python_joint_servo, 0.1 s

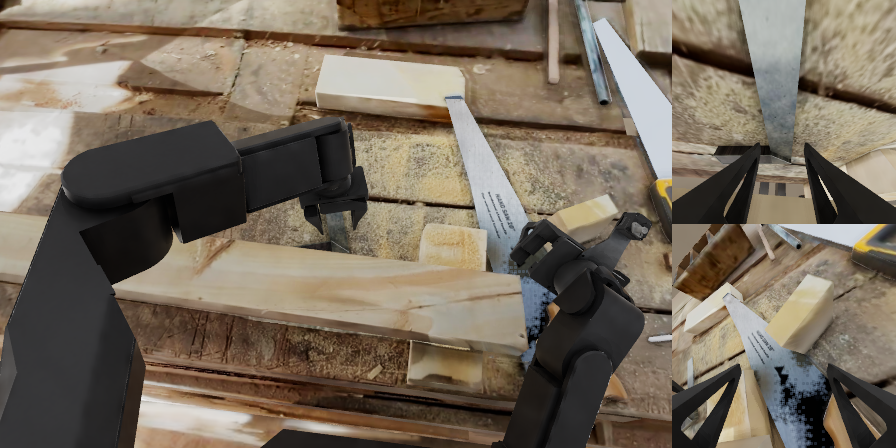R joints -7 -8 -10 -114 -8 -17 70, 438 -227 84, 76 2 -65, -33 -85 -41, 99. L joints 71 -15 -95 66 113 63 -69, 473 94 23, -29 -8 -95, 26 -97 0, 49. Camera 125 13 748, 43 10 -90, 13 -99 -6
right.servo_j([-0.117, -0.137, -0.173, -1.983, -0.143, -0.299, 1.222])
right.gripper.move(0.099)
left.servo_j([1.243, -0.265, -1.663, 1.154, 1.971, 1.098, -1.203])
left.gripper.move(0.049)

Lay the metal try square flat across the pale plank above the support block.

left.servo_j([1.238, -0.261, -1.664, 1.139, 1.969, 1.091, -1.204])
left.gripper.move(0.050)
